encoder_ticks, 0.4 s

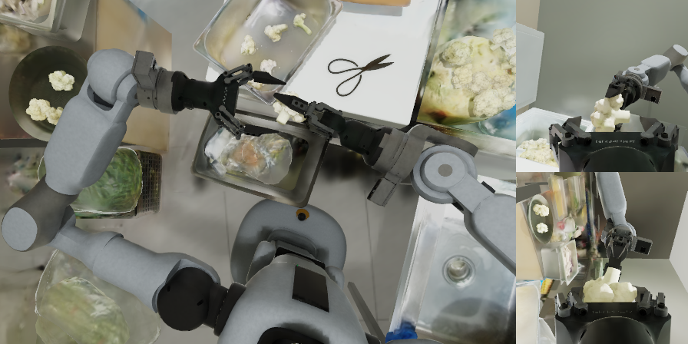R joints -112 -57 84 113 23 20 16, 404 169 430, 12 99 -9, 0 9 100, 73. L joints 144 0 -121 -105 -94 28 61, 396 166 434, 18 -98 -9, -96 -20 20, 90. Camera 285 103 1019, -2 11 -99, 33 -94 -11
775,1395,3000,3335,2311,2274,2232,73,3689,2049,667,850,974,2366,2737,90

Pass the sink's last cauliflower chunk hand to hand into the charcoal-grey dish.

772,1378,3008,3332,2322,2263,2235,62,3692,2057,669,837,963,2362,2715,90
